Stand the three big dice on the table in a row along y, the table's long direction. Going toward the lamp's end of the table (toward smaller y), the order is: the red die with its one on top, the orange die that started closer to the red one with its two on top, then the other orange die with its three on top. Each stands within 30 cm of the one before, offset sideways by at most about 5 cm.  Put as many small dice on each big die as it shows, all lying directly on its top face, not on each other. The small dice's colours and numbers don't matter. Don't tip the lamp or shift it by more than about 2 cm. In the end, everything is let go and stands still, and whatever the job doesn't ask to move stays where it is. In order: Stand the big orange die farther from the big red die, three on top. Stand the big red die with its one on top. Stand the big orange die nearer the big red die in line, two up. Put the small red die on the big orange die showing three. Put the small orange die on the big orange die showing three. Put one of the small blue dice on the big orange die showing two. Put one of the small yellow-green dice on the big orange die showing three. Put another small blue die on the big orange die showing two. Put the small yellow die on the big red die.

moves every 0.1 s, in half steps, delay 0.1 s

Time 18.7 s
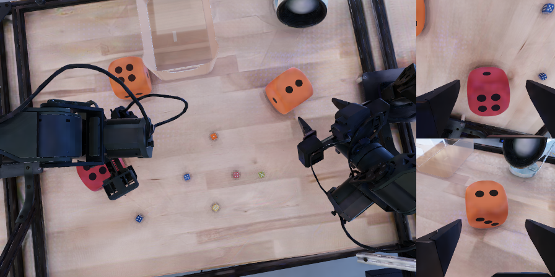C586 R557652276461557572588499548080 L450648252490599490549496413080

R490514514537488524500 L490518492489500538500
R495506510520492513500 L495508496494500520500
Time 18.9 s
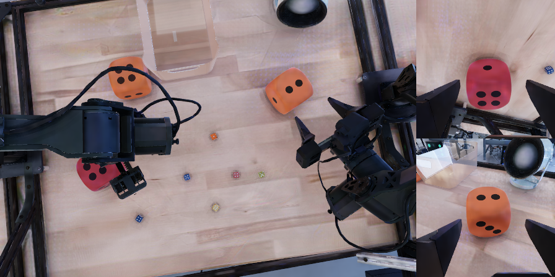C586 R556654277454542578586500551080 L449650251475596485550500413080

R498502504508496505500 L498502497498500508500
hold
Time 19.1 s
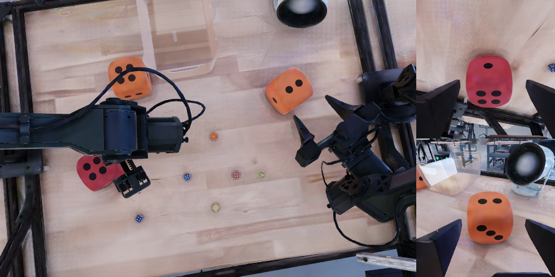C586 R556654278450535579585501553080 L449651251469594484550501413080

hold
hold
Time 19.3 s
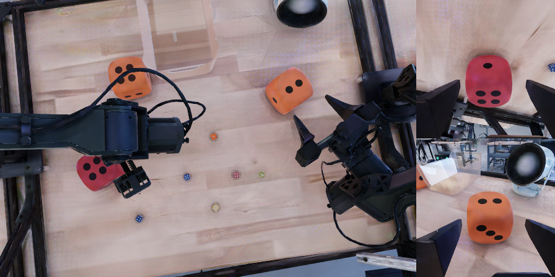C586 R556654278450535579585500553080 L449651250469594484550501413080

hold
R490508511500498500500 L486510497500496500500
R480518520500494500500 L473520496499492498500
R481518522 L472526494500492500500
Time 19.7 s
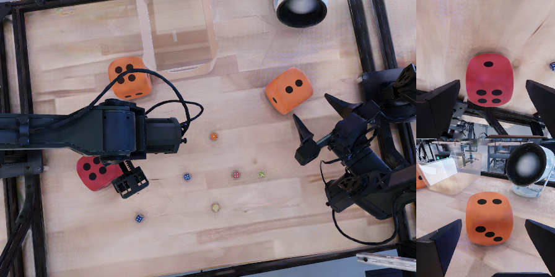C586 R555655280449535579584499554080 L447652250469593483551501414080

R486512519 L481524493
R490508514 L487518494
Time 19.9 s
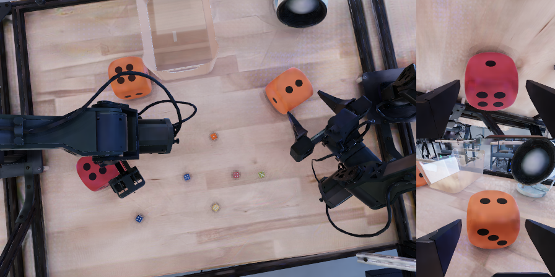C586 R553657281448535578583499556080 L445655250470594482553501415080

R492506510 L491514494
R495504508 L495510496
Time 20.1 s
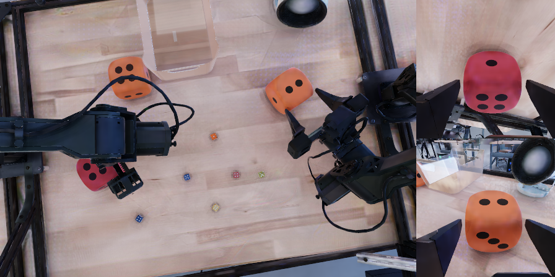C586 R552658283448535578583499556080 L444656249470594482553501415080

R497502507 L496506498
R496502505 L496504498
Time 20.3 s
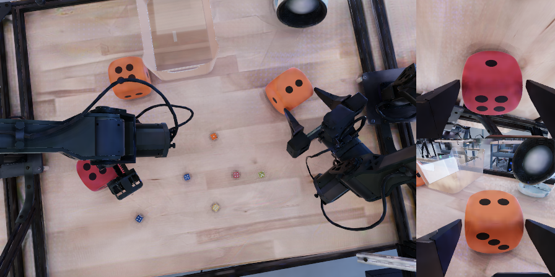C586 R551659283448535578583500556080 L443657249470594482553501415080

R498502504 L497504499
R498502501501498502460 L497502499500500500460
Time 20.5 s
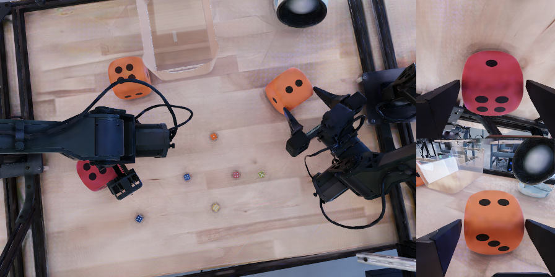C586 R551659284448535578583500556080 L443658248470594482553501415080

R500500500501498502460 L500500500500500500460
R500500500500500500460 L500500500500500500460
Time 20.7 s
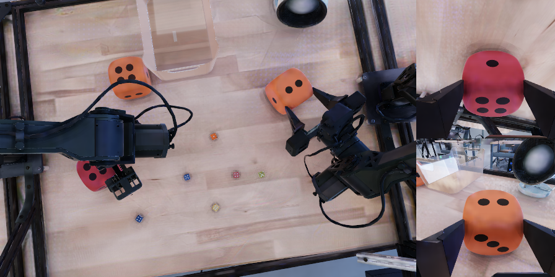C586 R551659284447535577583500556069 L443658248470594482553501415068

R498500501500500500460 L500500500500500500460
R500498500500500500460 L500500500500500500460
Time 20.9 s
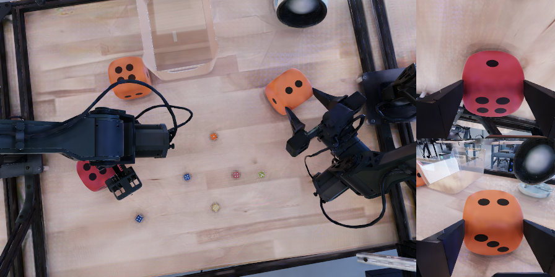C586 R551659284447535577583500556069 L443658248470594482553501415069

R500488500498500497490 L497488499503498498490
R498476501494500494490 L499478498507496496490
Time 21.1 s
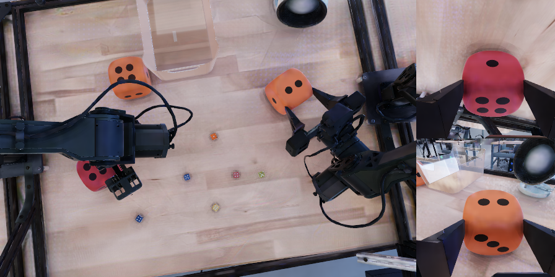C586 R551659284447535577583500556069 L443658248470594482553501415069

R495470503479500485490 L494474499519492485490
R490470504466498477490 L491476501532488475490
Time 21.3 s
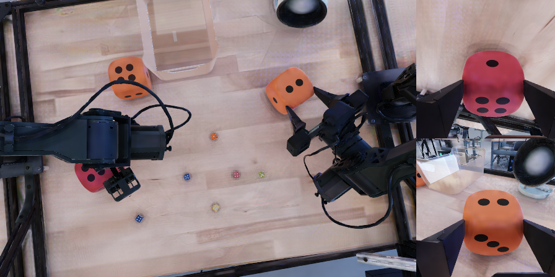C586 R551656284449540576583500556069 L442655248473595485555502416069

R483472499456498469490 L486478504541484467490
R477474493451498465490 L485478507545480462490
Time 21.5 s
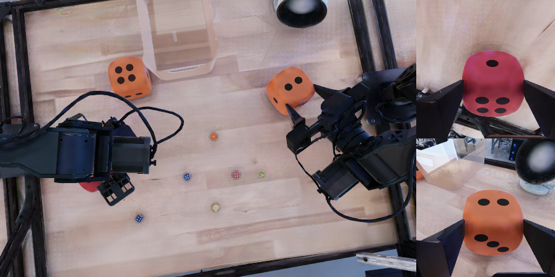C586 R550654284453554569582499557069 L441653248483598496559507419068

R471476488449498464490 L483484511546480461490
R469482484449498464490 L483486514547480463490
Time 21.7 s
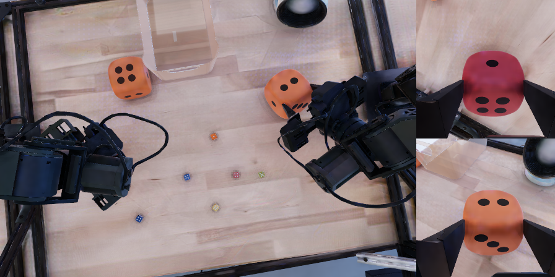C586 R547651283460571558582499557069 L440651249496599511565511425068

R465488482449500464490 L483492518547480463490
R464494480447500462490 L483496518546482461490
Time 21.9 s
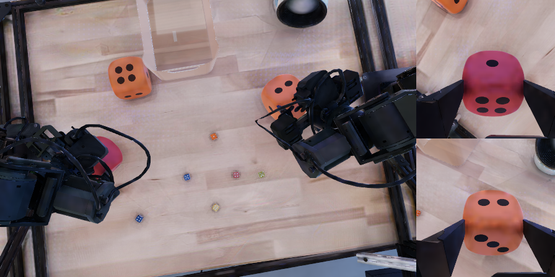C586 R545650282468582548582499557069 L439650250505597523570513429068

R464504480447498462490 L483502518546480461490
R467508481449498464490 L484504515546480461490
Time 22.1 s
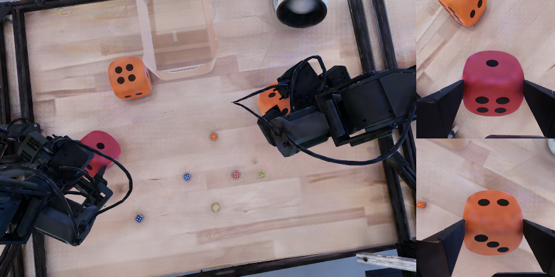C586 R540649279482595527582499557069 L436649252518588543577515438068

R470516486449498464490 L487508513546482464490
R471520488447498462490 L488512510542482466490
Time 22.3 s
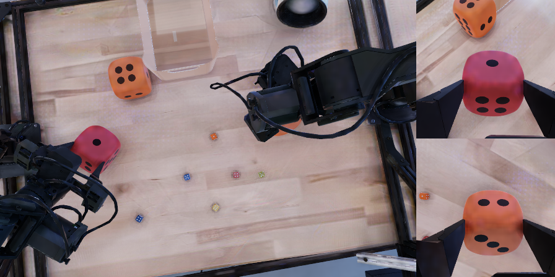C586 R537651277495599510582499557069 L435650253526577558583513445068

R477524493450500466490 L491514508539484468490
R485526498455500470490 L492516505537486469490
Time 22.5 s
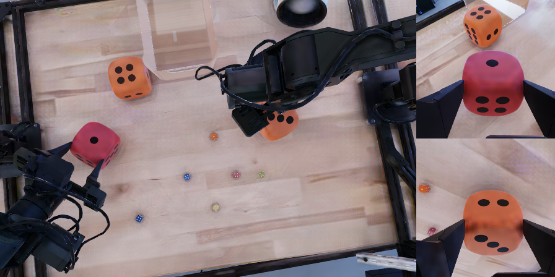C586 R534653276507599491582499557069 L434651254531564570587510452068

R493524500470500479490 L494518502536486470490
R495522503482500487490 L494518499535486473490
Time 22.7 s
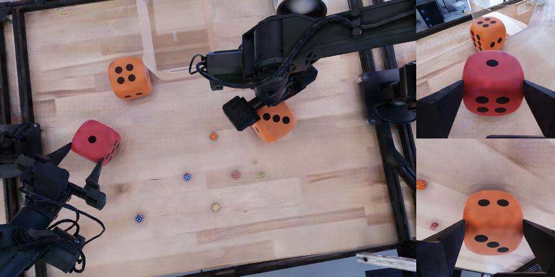C586 R533655276517596477582499557069 L433653254534551579590507457068

R497516499492500495490 L498518497523490480490
R498512501 L500518496513494487490
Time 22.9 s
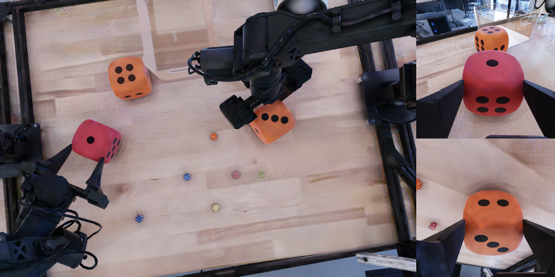C586 R532657277520594473582499557069 L433655254534539585593502462068

R498506501 L501516497507498496490
L502512499
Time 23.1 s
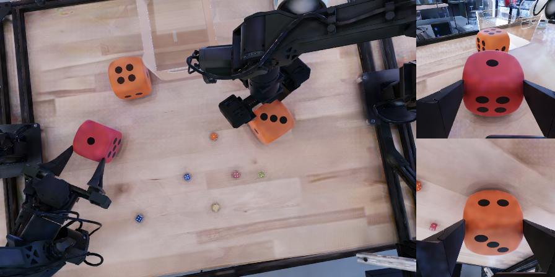C586 R532658277520594472582500557069 L433657254534535587593501463068

L500506500
hold
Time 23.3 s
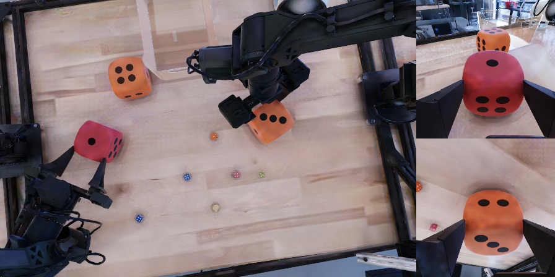C586 R532659277520594472582500557069 L433658254534534588593500464068

hold
hold
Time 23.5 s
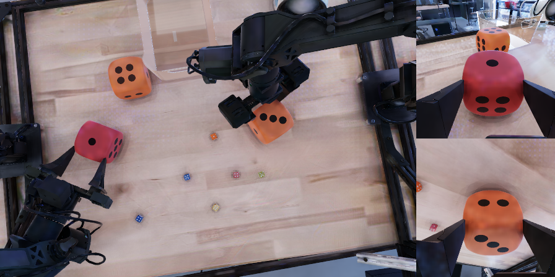C586 R532659277520594472582500557069 L433658253534534588593501464068

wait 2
R502500499502500499514 L500498500500500500514
R500500500500500500512 L500500500500500500513
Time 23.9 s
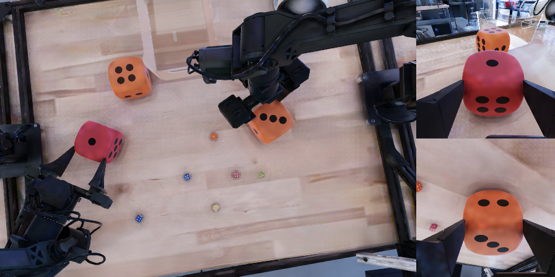C586 R532659277520594472582500557069 L433658253534534588593501464068

R500500500500500500511 L500500500500500500511
hold
